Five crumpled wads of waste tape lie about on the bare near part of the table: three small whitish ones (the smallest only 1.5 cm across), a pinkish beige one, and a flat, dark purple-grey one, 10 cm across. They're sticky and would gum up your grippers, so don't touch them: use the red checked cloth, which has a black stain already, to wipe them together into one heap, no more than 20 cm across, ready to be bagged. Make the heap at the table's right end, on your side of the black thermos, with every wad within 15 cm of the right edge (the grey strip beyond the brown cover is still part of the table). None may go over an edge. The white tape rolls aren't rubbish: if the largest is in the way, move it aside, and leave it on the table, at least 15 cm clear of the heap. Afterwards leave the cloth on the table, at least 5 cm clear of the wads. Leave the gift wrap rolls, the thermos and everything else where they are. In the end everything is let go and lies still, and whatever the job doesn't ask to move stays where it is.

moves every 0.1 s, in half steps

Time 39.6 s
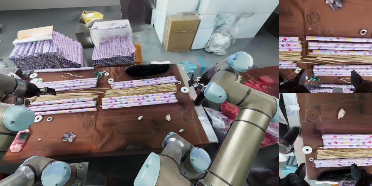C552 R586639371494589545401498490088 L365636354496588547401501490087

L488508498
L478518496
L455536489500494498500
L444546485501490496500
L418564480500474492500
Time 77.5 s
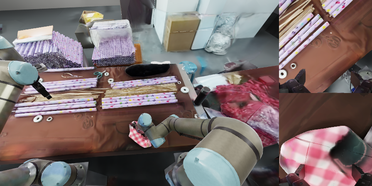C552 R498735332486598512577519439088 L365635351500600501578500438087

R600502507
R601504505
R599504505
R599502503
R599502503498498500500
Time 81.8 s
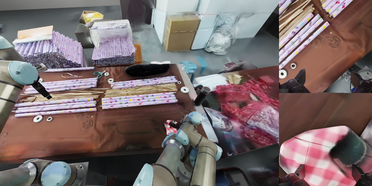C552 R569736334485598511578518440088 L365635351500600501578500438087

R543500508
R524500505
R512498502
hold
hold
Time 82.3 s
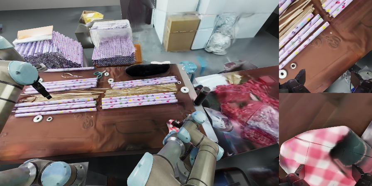C552 R573736335485598511578518440088 L365635351500600501578500438087

hold
hold
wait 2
R513500494500492500500
R526500491500484500500
R543500486500478500500
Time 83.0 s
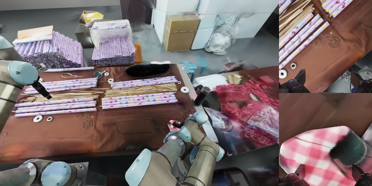C552 R575736334485598511581519444088 L365635351500600501578500438087

R550498485500478498500
R556498495500486498500
R555498502500492500500
R553500519500500500500
R550500526
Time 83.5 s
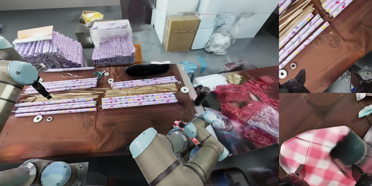C552 R587736334484598509586519452088 L365635351500600501578500438087

R544500535500504500500
R539498538498506500500
R532498537500508500500
R524498533500506500500
R515500519
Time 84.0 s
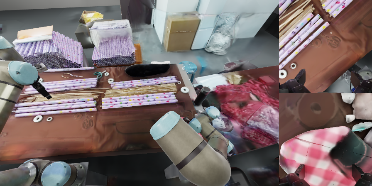C552 R595736342484598509584519449088 L365635351500600501578500438087

R506500509
hold
hold
hold
hold
R488498500
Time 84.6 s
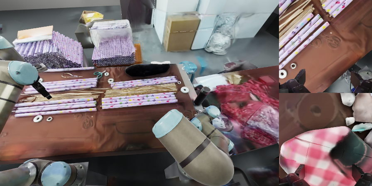C552 R595736342484598510584519448088 L365635351500600501578500438087

R476498497
R448500494
R431502491
R412502489
R410502491500502500500
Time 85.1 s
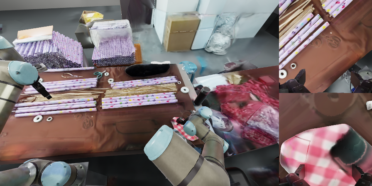C552 R581736341484598510584518448088 L365635351500600501578500438087

R422502493
R438500496
R462490497
R476478497
R492452500
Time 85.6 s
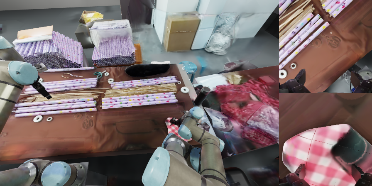C552 R570733340484598509583518448088 L365635351500600501578500438087

R496432501500500498500
R506402503496500491500
R514386501491500486500
R526370503489500482500
R534368503489500482500
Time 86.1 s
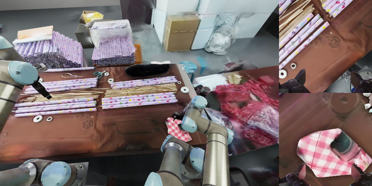C552 R573710340493600504584508447088 L365635351500600501578500438087

R542372504489500482500
R548380505489500482500
R546402505492500486500
R544416504494500489500
R534444503495500493500
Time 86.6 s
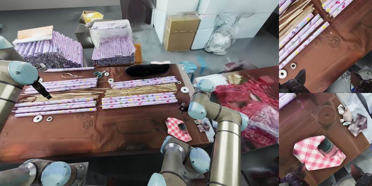C552 R583686341504600497585495447088 L365635351500600501578500438087

R526458503
R512480500
R506490501
hold
hold
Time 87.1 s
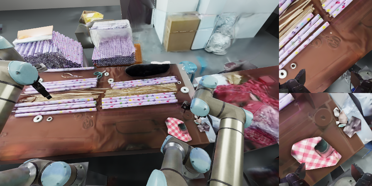C552 R585682341506600496584493447088 L365635351500600501578500438087

hold
hold
hold
hold
hold
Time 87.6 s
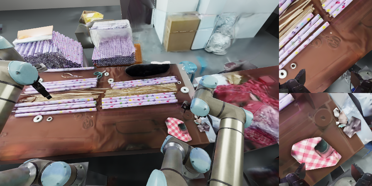C552 R585682341506600496584493447088 L365635351500600501578500438087

hold
hold
hold
hold
hold
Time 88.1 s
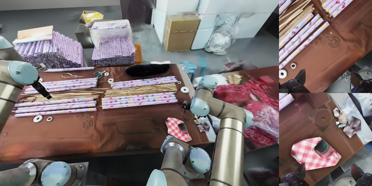C552 R585682341506600496584493447088 L365635351500600501578500438087

done
